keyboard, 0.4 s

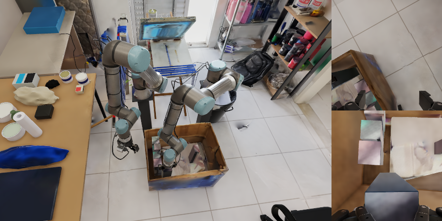R 10 1468 549, -5 100 7, 98 3 18, 64. L -252 1225 591, 0 100 -1, -93 0 37, 87. Camera 1119, 0 79 61, 100 0 0

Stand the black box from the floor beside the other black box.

R> a36 f78 w4 e2 x40
